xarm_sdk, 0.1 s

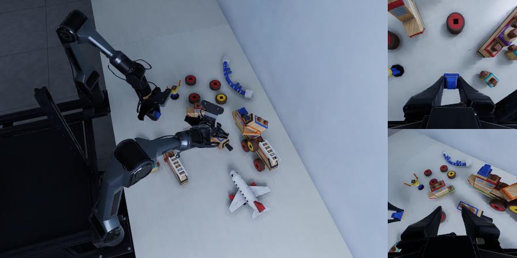R 414 -11 142, 32 64 -70, 78 -60 -19, 45. L 233 133 72, 20 -17 -97, -59 -81 2, 31. Camera 180 -662 1129, 15 54 -83, 97 -26 0
right.set_servo_cartesian([414.2, -10.9, 142.4, -165.1, -43.9, 42.1])
right.set_gripper_position(384)
left.set_servo_cartesian([233.3, 133.3, 71.8, 179.0, -15.2, -35.6])
left.set_gripper_position(262)

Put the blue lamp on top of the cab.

right.set_servo_cartesian([414.2, -10.9, 142.2, -165.2, -43.9, 42.1])
right.set_gripper_position(386)
left.set_servo_cartesian([295.7, 118.9, 100.9, 178.8, -14.7, -28.6])
left.set_gripper_position(168)
